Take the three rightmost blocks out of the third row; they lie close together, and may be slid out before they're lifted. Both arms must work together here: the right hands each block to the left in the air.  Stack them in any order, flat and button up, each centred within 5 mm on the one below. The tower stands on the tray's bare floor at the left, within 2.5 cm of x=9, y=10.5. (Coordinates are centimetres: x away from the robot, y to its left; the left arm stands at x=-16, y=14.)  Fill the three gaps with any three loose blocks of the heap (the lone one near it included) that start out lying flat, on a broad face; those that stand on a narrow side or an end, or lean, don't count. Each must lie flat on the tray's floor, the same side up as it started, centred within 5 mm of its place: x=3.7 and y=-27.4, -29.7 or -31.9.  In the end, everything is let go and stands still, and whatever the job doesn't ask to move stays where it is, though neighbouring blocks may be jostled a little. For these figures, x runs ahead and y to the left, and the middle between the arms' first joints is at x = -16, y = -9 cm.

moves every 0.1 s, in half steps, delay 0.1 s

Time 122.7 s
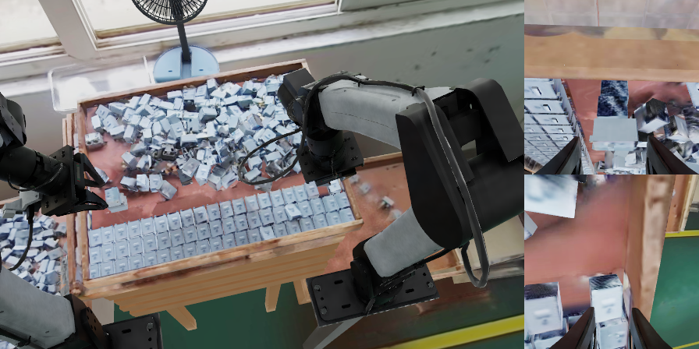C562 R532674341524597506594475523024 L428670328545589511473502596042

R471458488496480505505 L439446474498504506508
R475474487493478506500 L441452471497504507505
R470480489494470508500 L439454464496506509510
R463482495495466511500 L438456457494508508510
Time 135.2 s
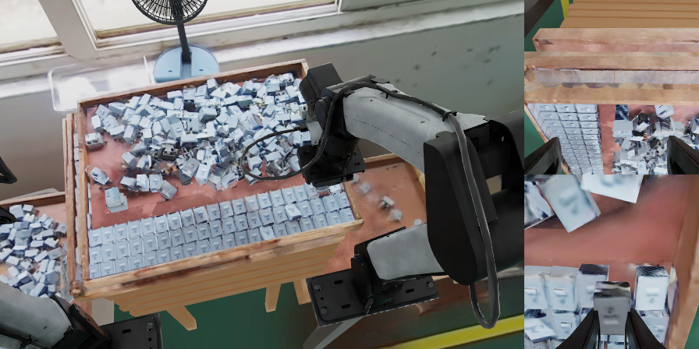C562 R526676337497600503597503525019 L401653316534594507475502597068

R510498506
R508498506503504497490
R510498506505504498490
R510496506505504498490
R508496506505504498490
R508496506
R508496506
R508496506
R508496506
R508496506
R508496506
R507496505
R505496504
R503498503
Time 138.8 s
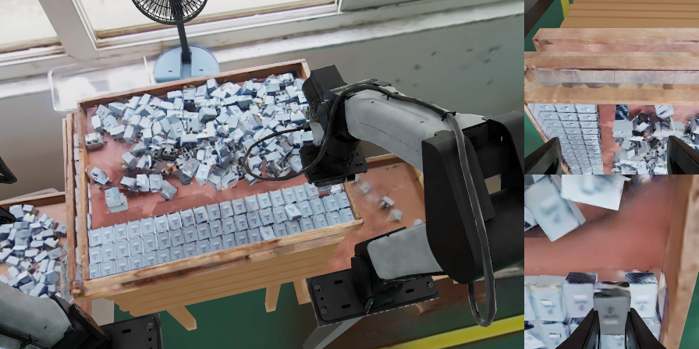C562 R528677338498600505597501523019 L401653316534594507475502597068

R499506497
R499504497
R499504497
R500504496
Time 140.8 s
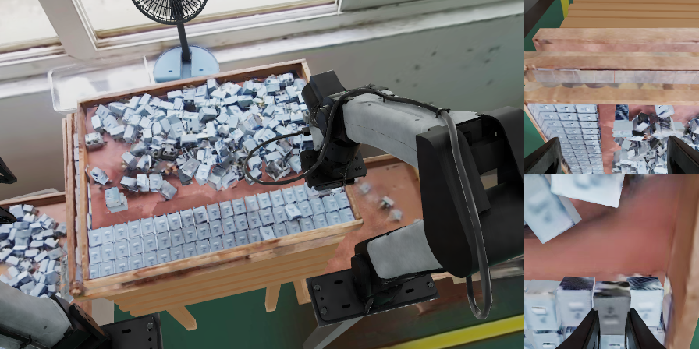C562 R528680338498600505597500523019 L401653316534594507475502597068

hold
hold
hold
hold
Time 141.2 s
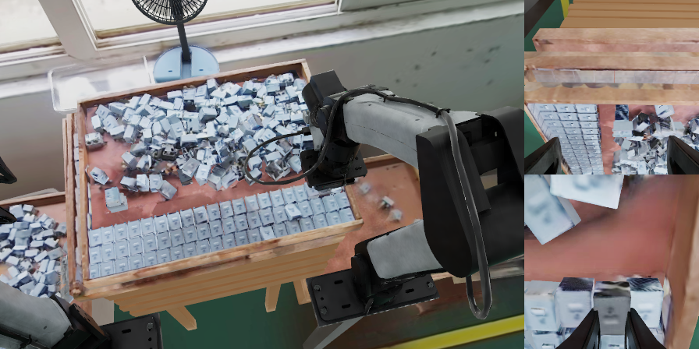C562 R528680338498600505597500523019 L401653316534594507475502597068

hold
hold
hold
hold
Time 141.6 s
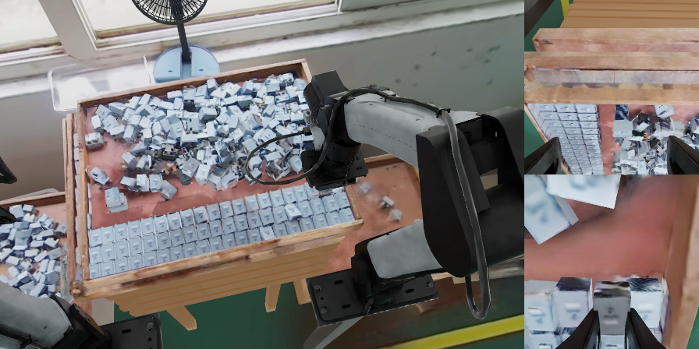C562 R529680338498600505597500524019 L401653316534594507475502597068

R502502501
R502502501
hold
hold
hold
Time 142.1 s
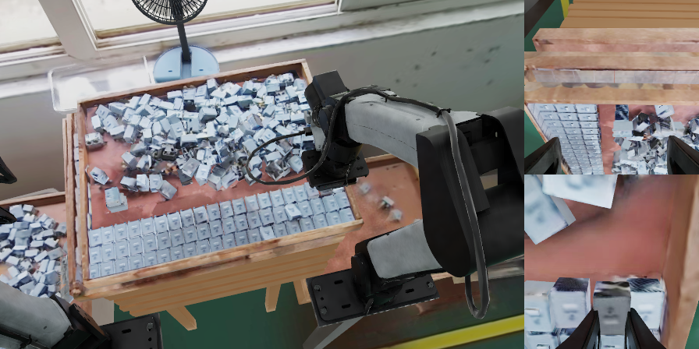C562 R529680338498600505597500524019 L401653316534594507475502597068

hold
R500502500499500502514
R500502500499500502505
hold
hold
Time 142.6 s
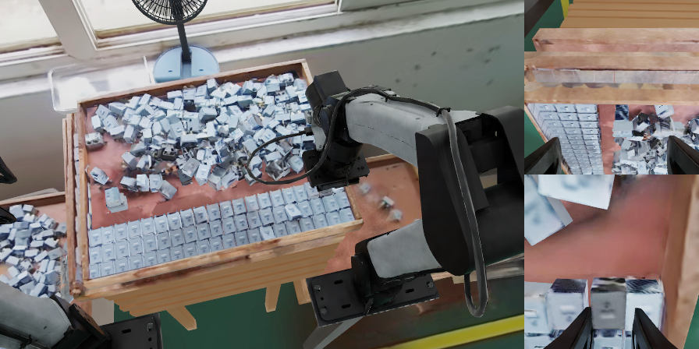C562 R529680338498600505597500523024 L401653316534594507475502597068

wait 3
R498478499
R500458500
R500438500
R500422506
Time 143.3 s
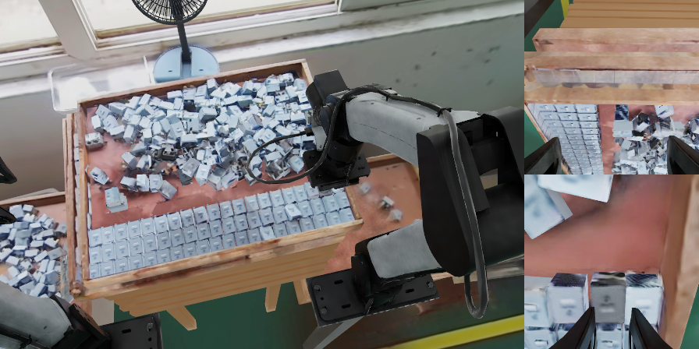C562 R529677338499600504597500523024 L401653316534594507475502597068

R513416505500500500507
R525414502496500498507
R555412504493500497524
R574408505491498496520
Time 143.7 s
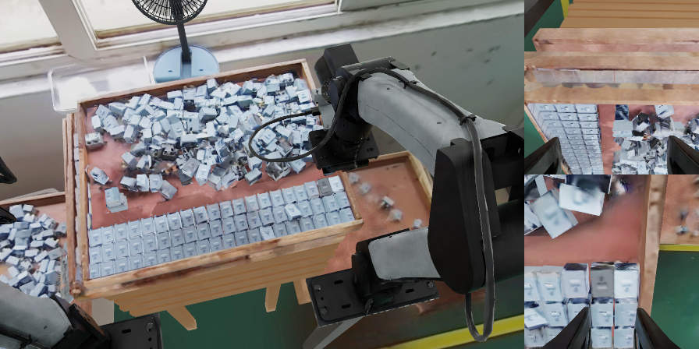C562 R533665341498600505598501521039 L401653316534594507475502597068

R588406507488496497530
R589408505486490496520
R557438494486488498511
R525468482487486499500
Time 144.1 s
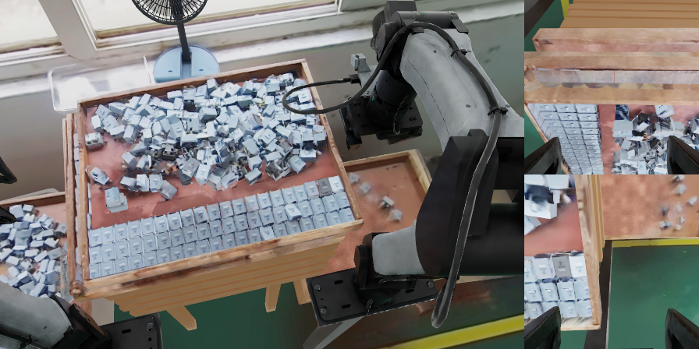C562 R548652347499600504599500517069 L401653316534594507475502597068

R502488475489486500500
R498492484492490499500
R498492490496494498500
R498492495
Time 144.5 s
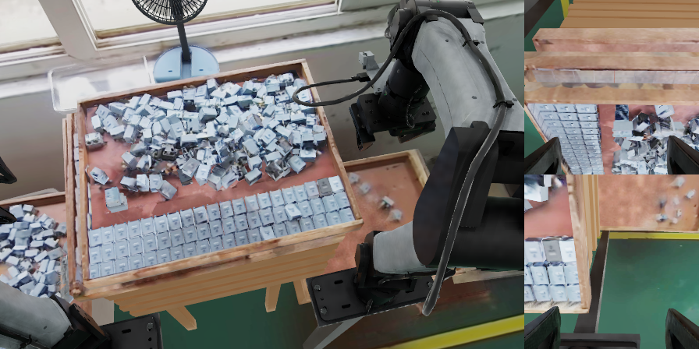C562 R548651344499600500598501522069 L401653316534594507475502597068

R498490495
R498490495
R497490497
R497490497
R497490497
R497490497
R497490497
R498490499
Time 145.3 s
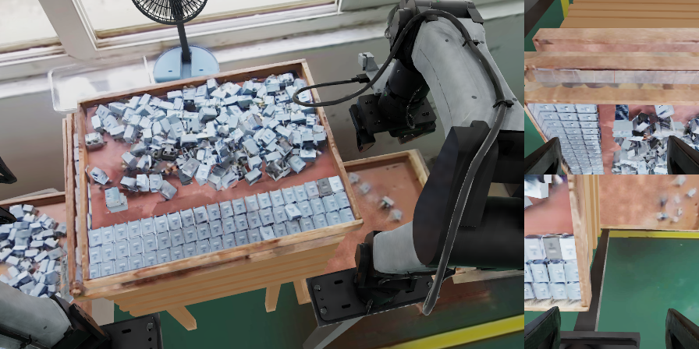C562 R548651344499600499597501522069 L401653316534594507475502597068

R497492501
R499496502
hold
hold
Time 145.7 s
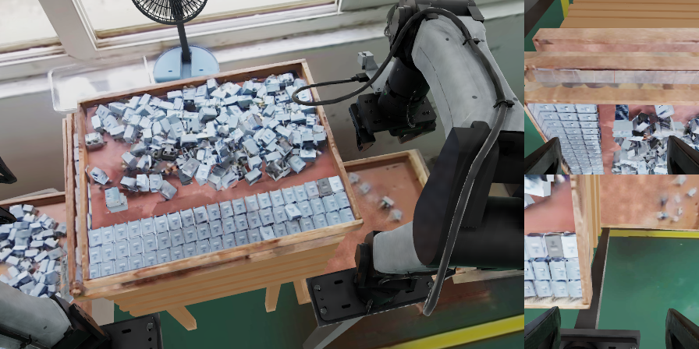C562 R548650344499600499597501523069 L401653316534594507475502597068

hold
hold
hold
hold
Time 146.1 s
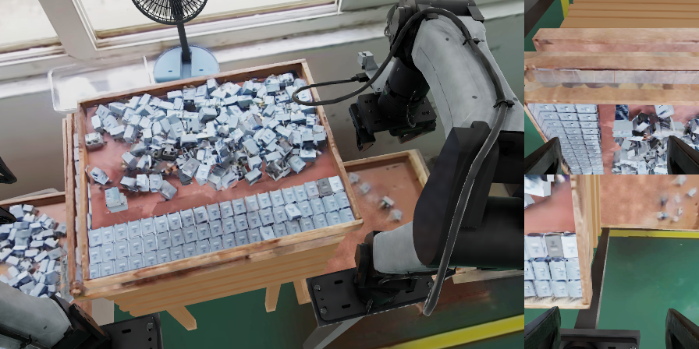C562 R548650344499600499597501523069 L401653316534594507475502597068

hold
hold
hold
hold
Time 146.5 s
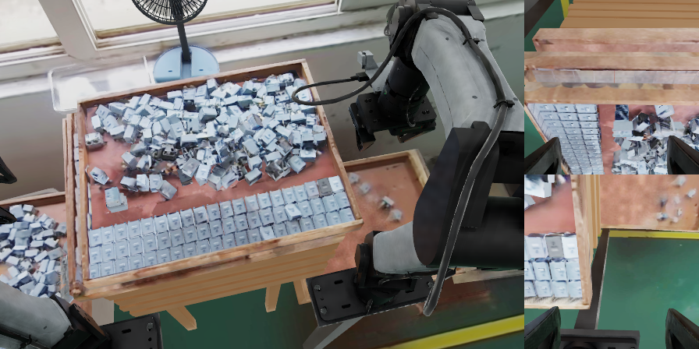C562 R548650344499600499597501523069 L401653316534594507475502597068

hold
hold
hold
hold
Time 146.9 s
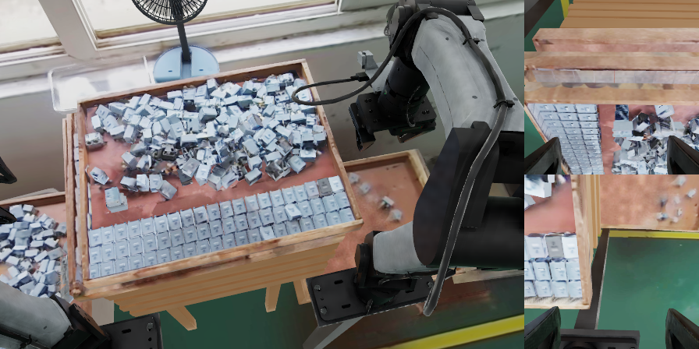C562 R548650344499600499597501523069 L401653316534594507475502597068

done
